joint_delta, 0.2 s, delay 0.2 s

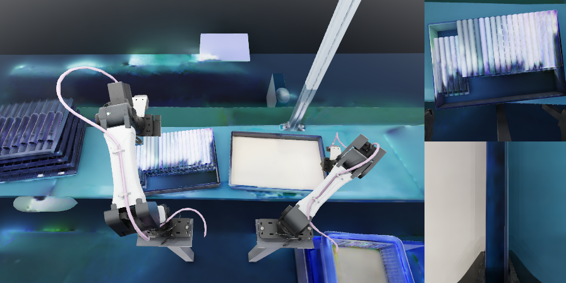R joints -49 144 75 -6 -26 -40, 347 -510 40, 49 11 -87, -5 -99 -15, 12. L joints 14 74 91 -80 6 11, 270 278 476, 47 0 -88, 3 -100 1, 90. Camera -185 26 1155, 51 2 -86, 2 -100 -2

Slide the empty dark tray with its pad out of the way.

R473507689159421436488
